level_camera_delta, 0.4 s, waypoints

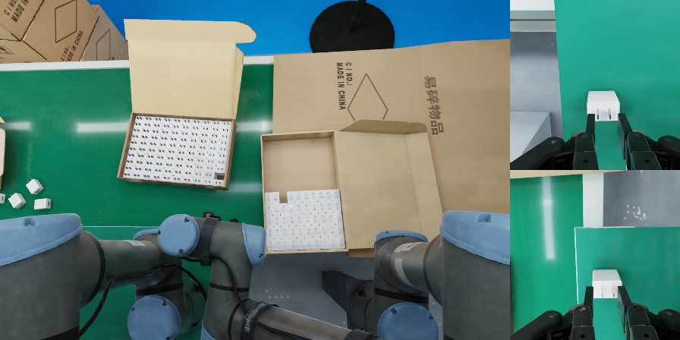R -181 832 15, 0 100 0, -1 0 -100, 23. L -691 849 -96, 1 100 0, 100 -1 -2, 22. Camera 934, -8 97 25, 100 8 0

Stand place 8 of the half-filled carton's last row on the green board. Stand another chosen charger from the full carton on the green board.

R610500550500500500499 L540470530500501501501
